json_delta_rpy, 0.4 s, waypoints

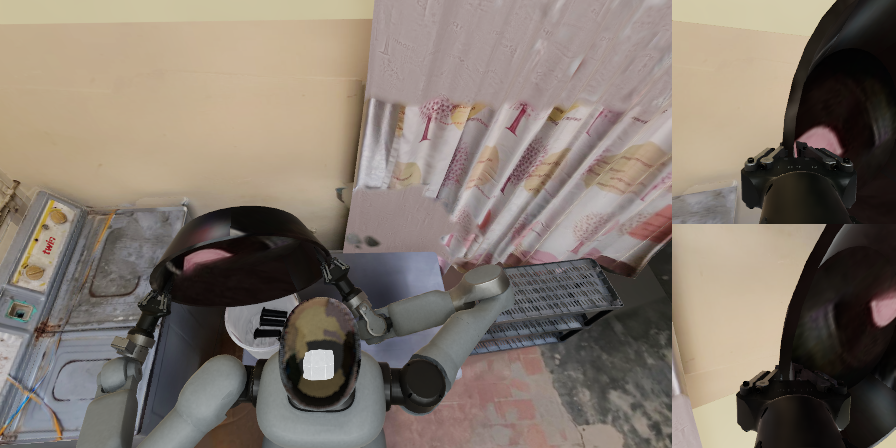R 424 33 541, 75 60 27, -62 78 -3, 12. L 323 474 523, 97 -21 9, -20 -98 -4, 12. Camera -176 -17 1560, 56 0 -83, 2 -100 2

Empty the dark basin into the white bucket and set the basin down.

{"right": {"position": {"x": -7.1, "y": -3.8, "z": -4.7}, "rotation": {"roll": -0.5, "pitch": -1.1, "yaw": -0.4}, "grip": 0.00}, "left": {"position": {"x": -7.6, "y": -3.0, "z": 0.1}, "rotation": {"roll": 0.0, "pitch": -1.3, "yaw": 0.0}, "grip": 0.00}}
